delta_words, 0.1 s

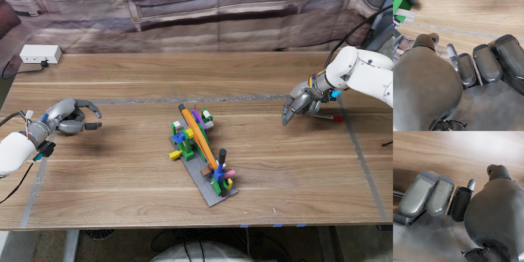R 280 785 579, -37 77 -53, -28 -63 -72, 28, tips -42 -143 236, -41 -183 236, -14 -141 137, 7 -140 130, 21 -146 122. L -289 734 546, 69 72 12, -29 11 95, 20, tips -57 155 217, -58 184 218, -25 149 131, -6 151 126, 10 156 118. Camera 877, 0 82 57, 100 0 0

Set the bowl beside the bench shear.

R right 16 down 4 away 12 tipaway 5 ccw 3 tipright 3 close 1i500500500m500500500r500500500l500500500 L left 34 down 10 away 11 tipnear 1 ccw 7 close 1
